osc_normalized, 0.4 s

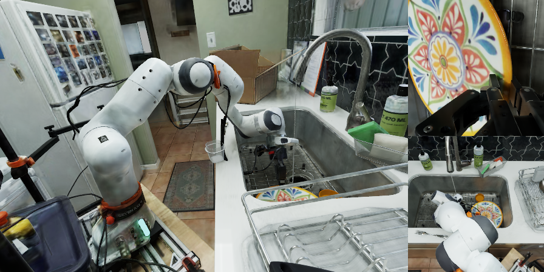R 538 -257 55, -47 -43 -77, 58 51 -64, 18. Camera -93 -593 659, 55 71 -43, 74 -66 -14

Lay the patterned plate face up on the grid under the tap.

[-0.110, -0.107, 0.468, 0.000, 0.010, 0.001, 0.99]
